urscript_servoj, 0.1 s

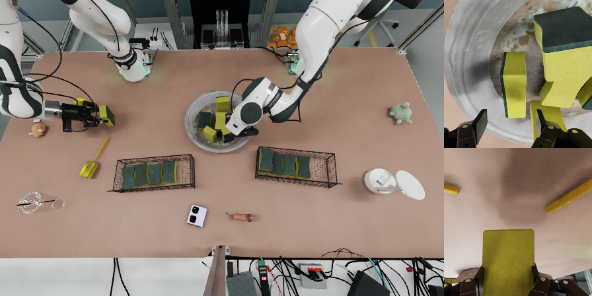R joints -8 17 -24 -133 40 101 17, 352 -583 101, -21 75 -63, -97 -26 1, 56. L joints -24 31 -21 -104 -11 114 -44, 355 97 105, -49 -5 -87, 11 -99 -1, 64. Camera 829 25 931, -34 -1 -94, 0 100 -1
servoj([-0.1329, 0.2973, -0.4214, -2.3257, 0.6921, 1.7556, 0.2957]) # right
rq_move(95) # right
servoj([-0.4261, 0.5323, -0.3634, -1.8170, -0.1878, 1.9850, -0.7682]) # left
rq_move(73) # left

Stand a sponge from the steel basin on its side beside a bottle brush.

servoj([-0.3010, 0.4763, -0.4518, -2.1920, 0.7471, 1.5747, 0.1883]) # right
rq_move(209) # right
servoj([-0.4171, 0.5356, -0.3696, -1.8146, -0.1873, 1.9820, -0.7664]) # left
rq_move(74) # left
